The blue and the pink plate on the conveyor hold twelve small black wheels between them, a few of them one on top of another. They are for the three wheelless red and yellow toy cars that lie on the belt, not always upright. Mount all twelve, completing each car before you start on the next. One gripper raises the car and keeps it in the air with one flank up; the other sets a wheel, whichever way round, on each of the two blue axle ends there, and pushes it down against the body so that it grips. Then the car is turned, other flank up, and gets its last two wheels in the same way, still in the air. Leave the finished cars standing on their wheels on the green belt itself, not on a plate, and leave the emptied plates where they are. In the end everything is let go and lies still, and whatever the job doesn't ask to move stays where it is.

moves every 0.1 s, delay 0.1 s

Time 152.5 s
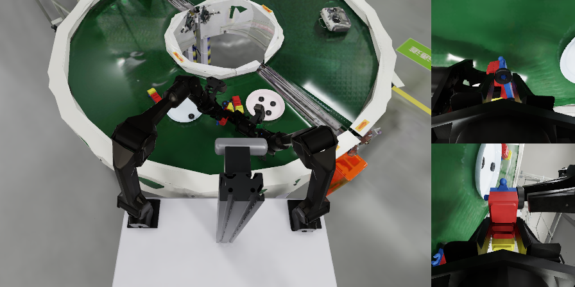C562 R512707396430520569472404500031 L506704388539591514426522563027

L499502499
L499502499
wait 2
L499501499500500501516
L499501499500499501516
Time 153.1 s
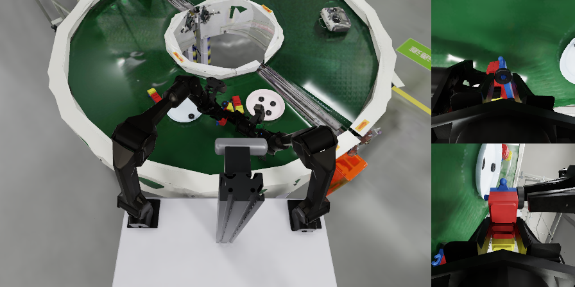C562 R512707396430520569472404500031 L505704388538591514426521563036

L500501500500500501511
R500502499
R500502499 L502499499
hold
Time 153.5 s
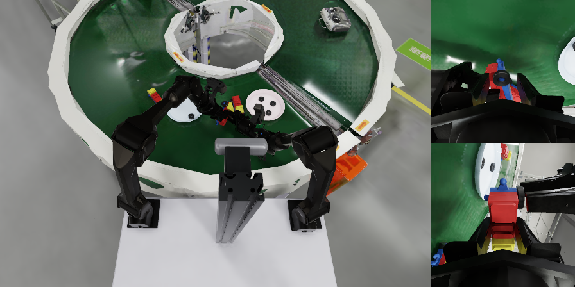C562 R512707396430520569472404500031 L505704388537592514426521564042

R501502500
hold
R501501500508499491490 L497488500
R501501500517497483490 L493476500
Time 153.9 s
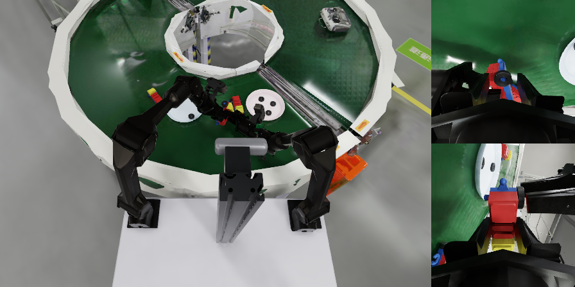C562 R512707396430520569470404498031 L505704388537592513426521563042

R501501500531493470490 L488468502
R500502499540490462490 L484463504
R500502499547489455490 L472470508503498498500
R500501499551488452490 L463479510504498498500
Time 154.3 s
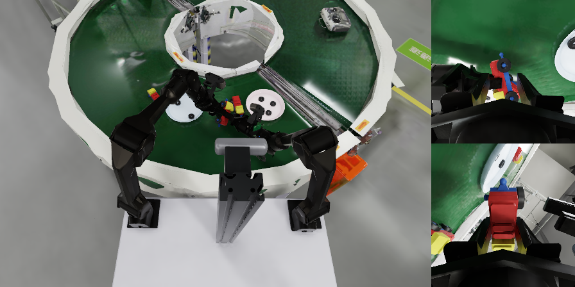C562 R512707396431521569440430461031 L501696388537592512425522563042

R500501499548488454490 L460492517504496500495
R500500499545489458490 L462502521502494502495
R499500499536491466490 L469507520501493502500
R499500499533491469490 L472513523500491503500
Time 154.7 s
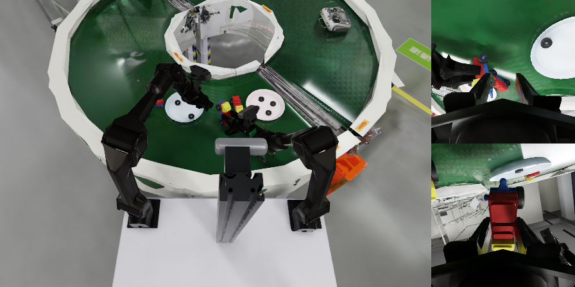C562 R512707396431521570428492431031 L489695394535592517421519559037

R499500498532491471490 L472517527500490504500
R499499498532491470490 L471520533501488505500
R499499498524493478490 L478512529503491504500
R499500499524494478490 L477511530503490504500
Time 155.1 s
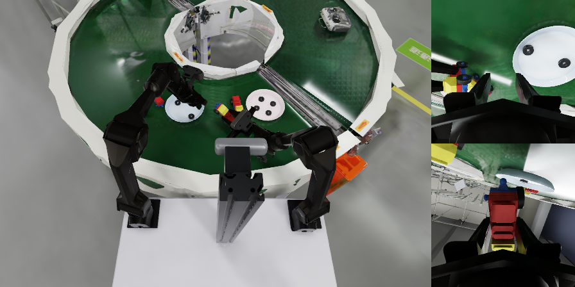C562 R512707396431521569442541429031 L481702402527594518415515550037

R499500499526494476490 L475511532503489504500
R500500499531492471490 L472514536503488505500
R501500500523494478490 L476510529503490504500
R500500500523494478490 L475510530503490504500
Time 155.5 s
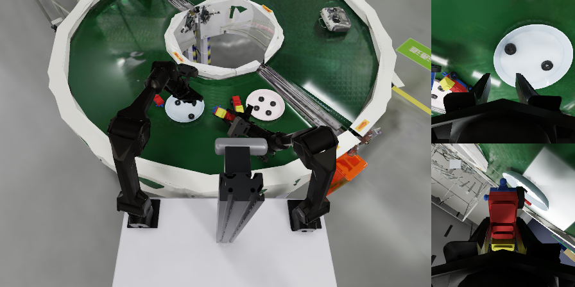C562 R512707396431521569462571441031 L475708409521596520410511541037

R499500499526494476490 L473510532503490504500
R500500499530493472490 L470512536504488505500
R500501500523494478490 L475508529504491505500
R501501500523495479490 L473509529504490505500
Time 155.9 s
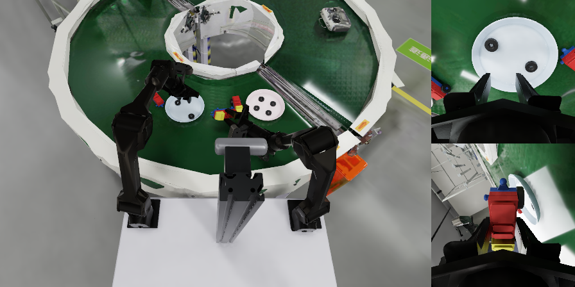C562 R512707396431521569490592462031 L468714417514597521405507532037

R500501500525494477490 L472510531504489506500
R500501499526493475490 L471510532504488506500
R500501499522495479490 L476514525504491505500
R499501499516496484490 L482513518504495503500
